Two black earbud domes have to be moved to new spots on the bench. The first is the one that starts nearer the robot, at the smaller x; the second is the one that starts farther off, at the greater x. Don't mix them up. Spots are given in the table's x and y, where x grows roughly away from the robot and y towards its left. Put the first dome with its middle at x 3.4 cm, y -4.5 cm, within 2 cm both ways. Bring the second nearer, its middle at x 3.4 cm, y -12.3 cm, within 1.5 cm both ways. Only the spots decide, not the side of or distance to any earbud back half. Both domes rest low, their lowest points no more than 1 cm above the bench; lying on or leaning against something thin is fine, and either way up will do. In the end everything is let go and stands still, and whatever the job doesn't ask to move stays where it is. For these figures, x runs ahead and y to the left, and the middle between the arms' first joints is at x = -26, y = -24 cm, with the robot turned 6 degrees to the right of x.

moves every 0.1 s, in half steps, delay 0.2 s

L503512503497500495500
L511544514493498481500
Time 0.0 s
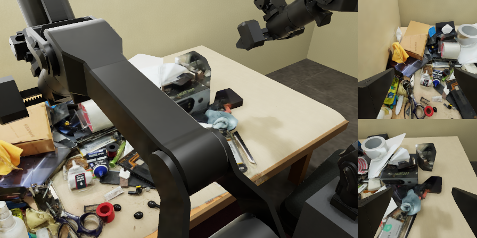C536 R547580447455565562582502557087 L445574372451560563579501561087

L527586523485494466500
L544624526477488451500
L561646520469484445500
L575656508461480442500
L584654492456476445500
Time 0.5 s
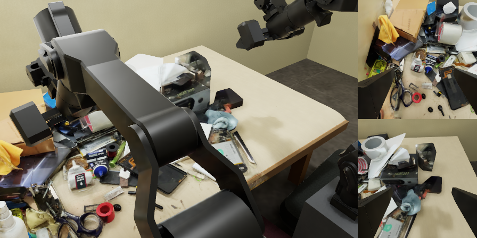C536 R547580447455565562582502557087 L453597376468581549573488567087

L585642475452472452500
L581620466451472462500
L571596459454476474500
L553568462463482483500
L531540474476488491500
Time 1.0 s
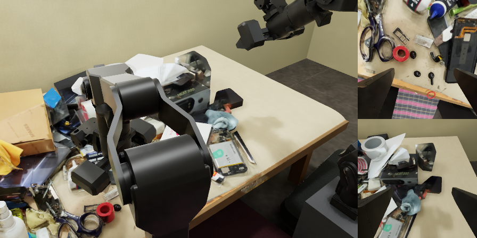C536 R547580447455565562582502557087 L473629370496600508551495586087

L514516489490494497500
L502504499
hold
hold
hold
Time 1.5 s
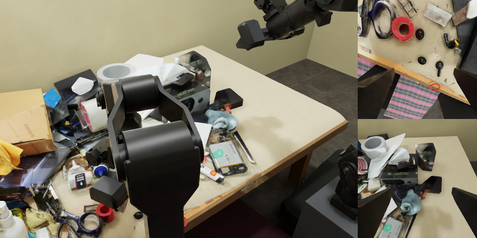C536 R547580447455565562582502557087 L477634367499600498546502589087

hold
L502512499500500500460
L507522498500500500460
L507518498501500498460
L505520497500502500482
L505526497
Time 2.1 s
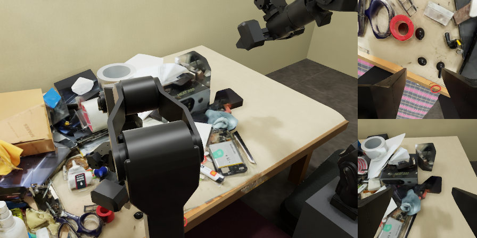C536 R547580447455565562582502557087 L478637367499600498546502589040

L505520497
L502518499
L502522501
L502520499
L500518500
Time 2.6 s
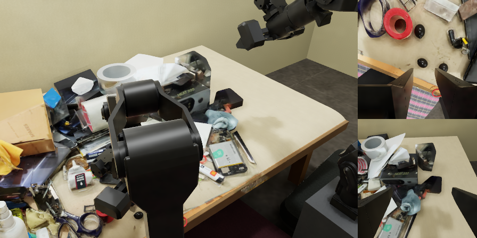C536 R547580447455565562582502557087 L479642366499600498547502588031

L501520498
L501518498
L501514498
L500514500
L500516500
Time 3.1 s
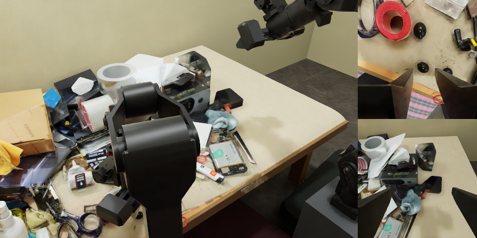C536 R547580447455565562582502557087 L479646366499600498547502588031

L501512498
L500506500
L500504500
L500504500501500498480
L500502500501500498480
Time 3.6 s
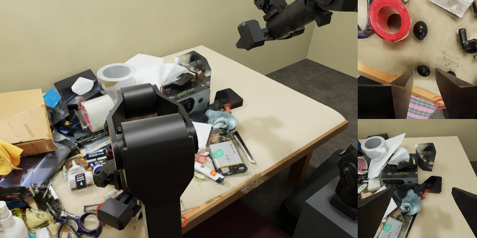C536 R547580447455565562582502557087 L479649366499600498547502588031

L502500501500500500490
hold
hold
hold
L501494498498500499506
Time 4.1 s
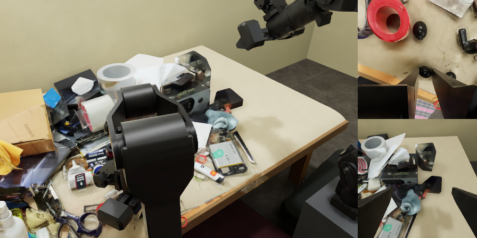C536 R547580447455565562582502557087 L479649366499600498547502588016

L498488499
L500478500
L502474501
L502474501
L500486500
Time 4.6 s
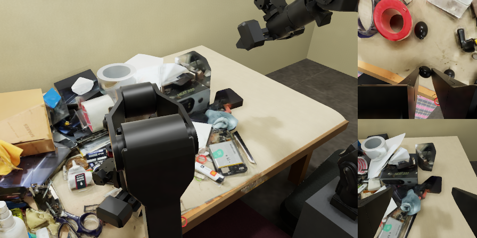C536 R547580447455565562582502557087 L479646366500600497546503589016

L499496502
hold
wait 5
L491498495
L483500489
L475500484
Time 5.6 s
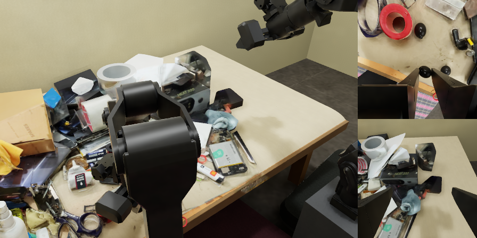C536 R547580447455565562582502557087 L478644366500600498546502589016

L478500483
L477500485
L479502485
L480502484
L480502484
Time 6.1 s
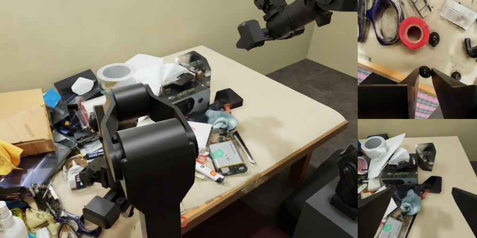C536 R547580447455565562582502557087 L473644363500600498546502589016

L477502485
L477504485
L479508485
L481512488
L490518493
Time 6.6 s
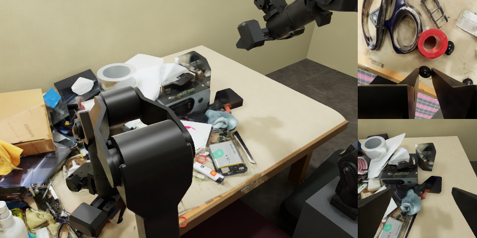C536 R547580447455565562582502557087 L468644359500600498546502589016

L497522497
L501518498
L501510498
L501506498
L501504498502500501517
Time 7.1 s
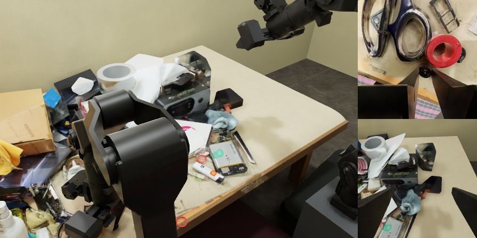C536 R547580447455565562582502557087 L466648358500600498546502589016

L501504498500500500517
L500500500500500500511
hold
hold
hold
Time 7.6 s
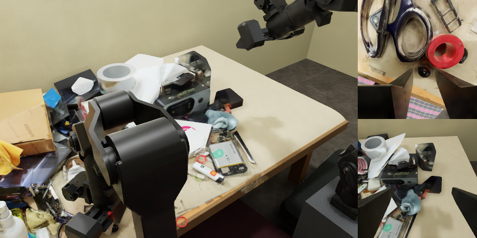C536 R547580447455565562582502557087 L466649358500600498546502589031

hold
L501490498
L501480498
L499476502500516500500
L500478500500532500500
L499478502500542500500
L500480500500542500500
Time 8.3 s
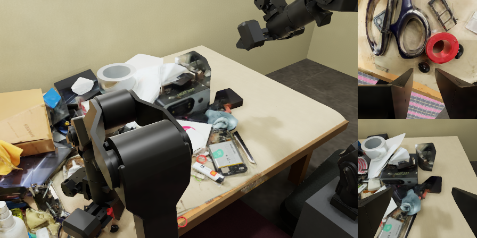C536 R547580447455565562582502557087 L466646358500600498552502585031

L500478500500542500500
L500478500500542500500
L499488502502526501500
L499496502502508501500
hold
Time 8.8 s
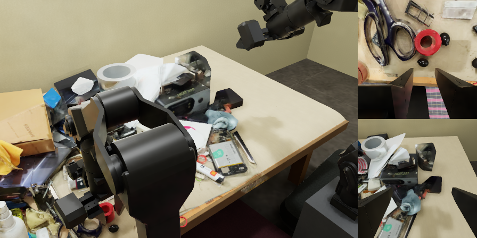C536 R547580447455565562582502557087 L466640358500600498579501562031

hold
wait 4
L502498501500502500500
L499500502500508500500
L501500504500518500500
L500500508500526500500
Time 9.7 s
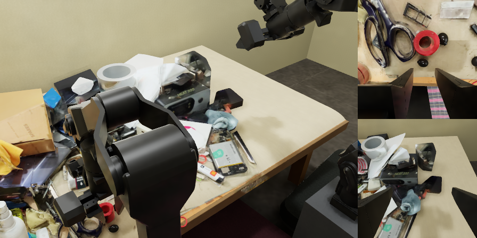C536 R547580447455565562582502557087 L466640358500600499580501560031

L498498512500534500500
L500500515498540499500
L499500516500546500500
L499500516500550500500
L501500517500552500500
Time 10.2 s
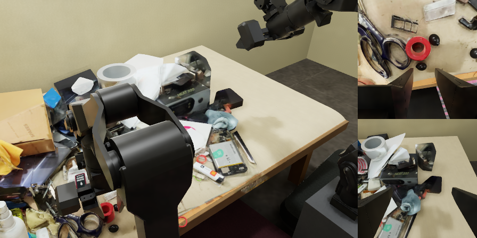C536 R547580447455565562582502557087 L466640361500600498594501533031

L500500521500554500500
L501500519500556500500
L501500519500558500500
L501502519500556500500
L501502519500554500500
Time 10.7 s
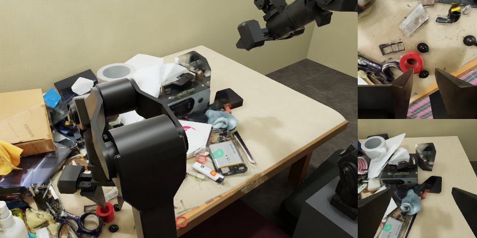C536 R547580447455565562582502557087 L465640365500600499599500486031

L501500517500552500500
L501500517500548500500
L502502515498542499500
L502500515500538500500
L501502511500530500500
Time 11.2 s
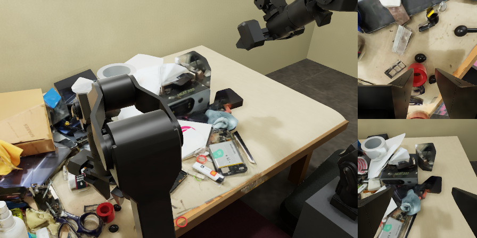C536 R547580447455565562582502557087 L466641369500600499586499449031

L500502506500522500500
L501500504500512500500
hold
hold
hold
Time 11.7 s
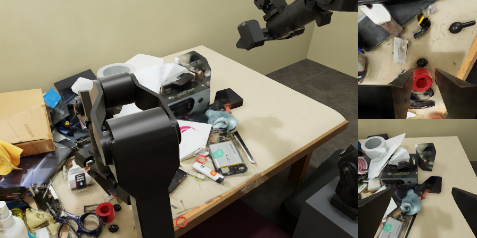C536 R547580447455565562582502557087 L466641371500600498574499433031

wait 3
L496508501
L494516500
L496522499
L499524498
L500522500
L501520498
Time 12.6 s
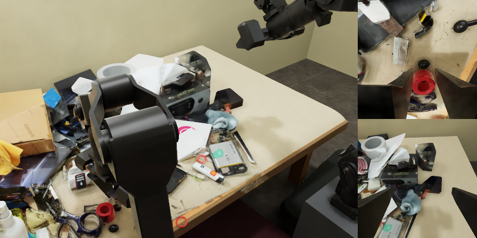C536 R547580447455565562582502557087 L465644371500600498574499433031

L501514498
L501512498
L501514498
L501514498
L500510500
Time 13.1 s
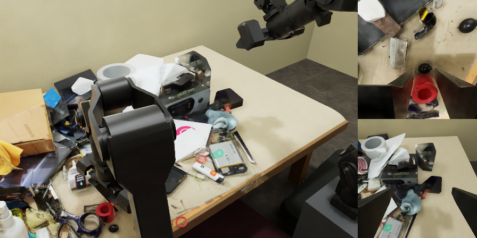C536 R547580447455565562582502557087 L465648371500600498574499433031

L500508500
L501506498499502502481
L501502498499500502481
L500500500500500500491
L501502498
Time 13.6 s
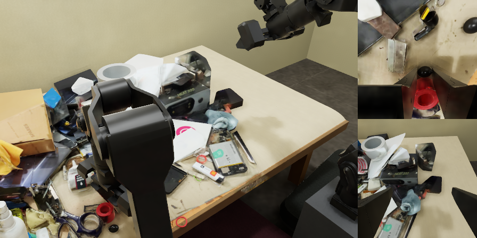C536 R547580447455565562582502557087 L465650371500600499574499432019

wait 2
L501496498500500500506
L500488500
L500478500
L499470502
L499474502
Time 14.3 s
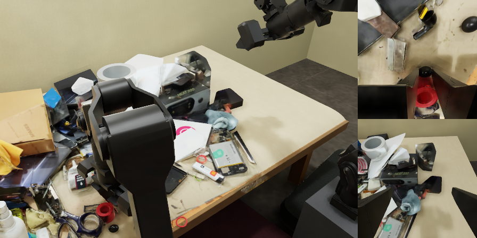C536 R547580447455565562582502557087 L465648371500600498574499432017

L499488502
L498496501
hold
hold
L512500502
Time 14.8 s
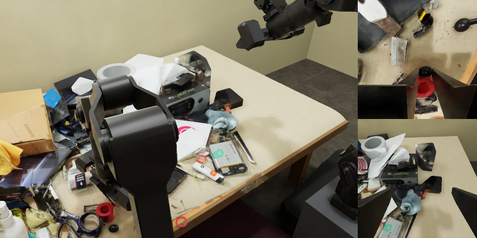C536 R547580447455565562582502557087 L465645371500600498574499432017

L522500502
L528500498
L528500498
L527500500
L527500500
L528502498
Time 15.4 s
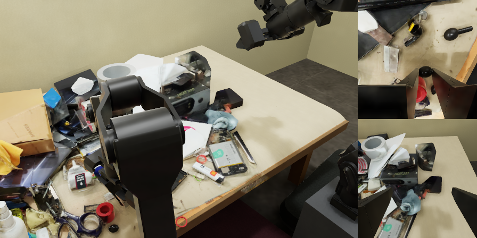C536 R547580447455565562582502557087 L471645371499600498573499432017

L527502500
L525506499
L523512499
L513520500
L504524499
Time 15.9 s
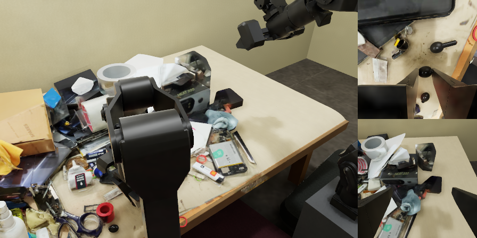C536 R547580447455565562582502557087 L477645371499600498573499432017

L500516500
L501508498
L502504501
L500504500498500499516
L501502498498500499516
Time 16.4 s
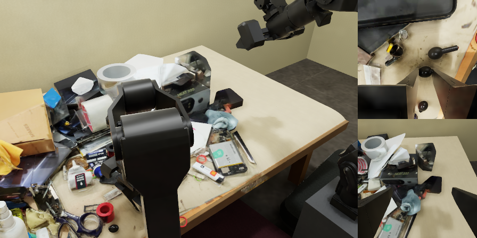C536 R547580447455565562582502557087 L478649371499600499573500432017

L500500500500500500510
hold
hold
hold
hold
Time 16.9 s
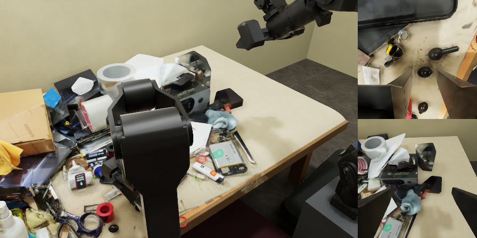C536 R547580447455565562582502557087 L478649371500600498573499432032

L502490501
L500480500
L499472502
L499470502
L499468502
L498470499
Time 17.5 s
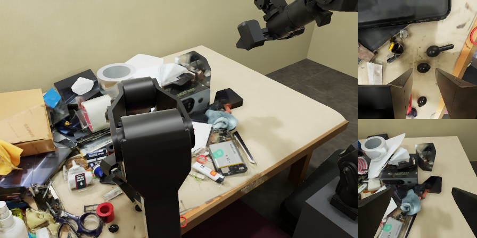C536 R547580447455565562582502557087 L478646371500600498573499432032

L500470500
L500472500
L500484500
L499494502
hold
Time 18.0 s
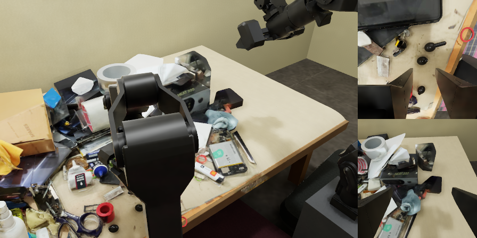C536 R547580447455565562582502557087 L478639371500600498573499432032

hold
hold
hold
hold
hold
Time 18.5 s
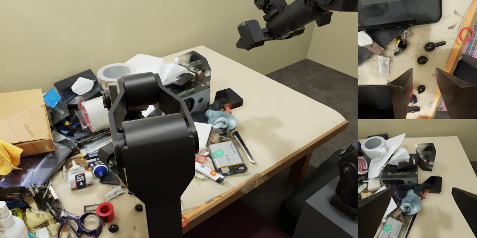C536 R547580447455565562582502557087 L478638371500600498573499432032

hold
hold
hold
hold
hold
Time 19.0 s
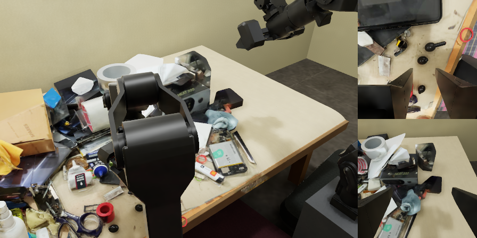C536 R547580447455565562582502557087 L478638371499600498573499432032

hold
hold
hold
hold
hold
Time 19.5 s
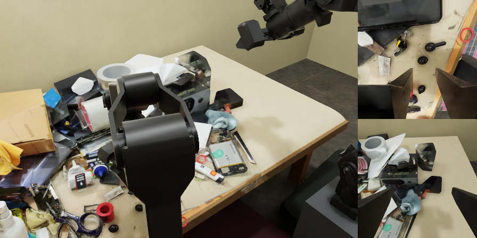C536 R547580447455565562582502557087 L478638371499600498573499432032

done
